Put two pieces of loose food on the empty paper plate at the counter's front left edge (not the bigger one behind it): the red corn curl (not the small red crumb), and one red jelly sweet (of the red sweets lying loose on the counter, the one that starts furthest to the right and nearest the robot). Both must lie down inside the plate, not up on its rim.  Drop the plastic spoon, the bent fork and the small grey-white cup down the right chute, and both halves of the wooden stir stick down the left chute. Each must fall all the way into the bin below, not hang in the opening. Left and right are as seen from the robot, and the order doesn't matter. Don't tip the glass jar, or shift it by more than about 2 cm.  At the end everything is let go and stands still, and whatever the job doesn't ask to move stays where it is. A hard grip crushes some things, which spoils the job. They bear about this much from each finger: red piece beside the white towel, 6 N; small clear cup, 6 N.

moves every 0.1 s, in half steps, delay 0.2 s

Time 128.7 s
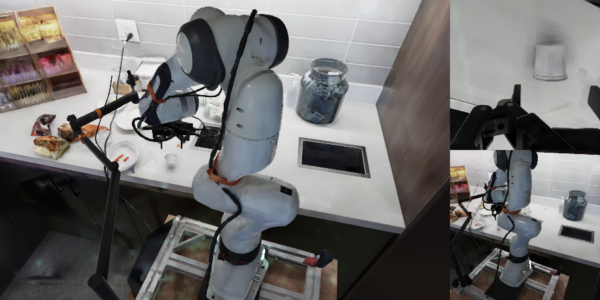C545 R447702452488599499402488486073e505561378

R479562507
R479552507
R478548509
R480542511
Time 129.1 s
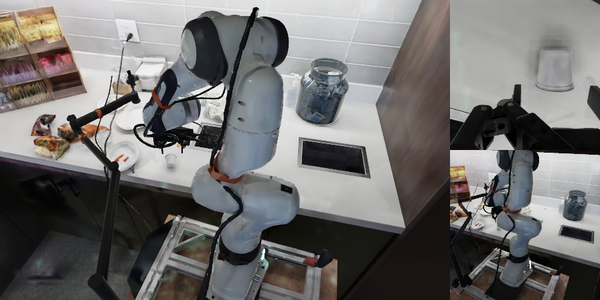C545 R447708451489599499402489485072e506564384

R480538513
R480532513
R480532513
R480532513
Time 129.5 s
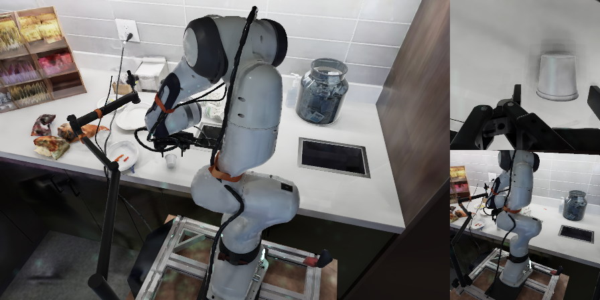C545 R447712451489599499402489485072e506566388

R482530511
R482532511
R482532511
R482528511
